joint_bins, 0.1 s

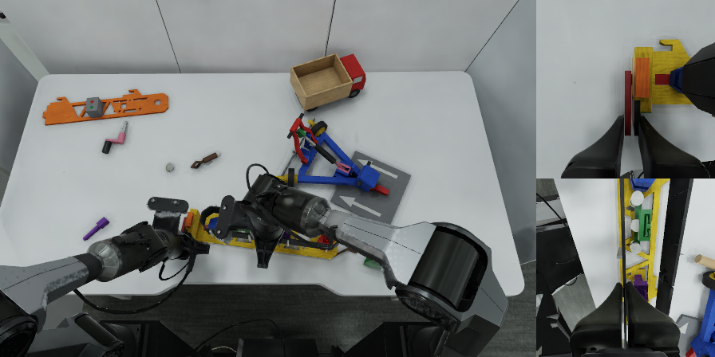R joints 59 113 -79 -2 62 -24, 202 10 97, 1 -2 -100, 99 -13 1, 3. L joints -32 85 -23 20 19 -44, 201 199 41, 26 -4 -97, -13 -99 1, 15. Camera 2 -3 847, 40 2 -92, 1 -100 -2

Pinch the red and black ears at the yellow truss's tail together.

128 129 129 128 126 128 0 128 128 128 128 128 128 28
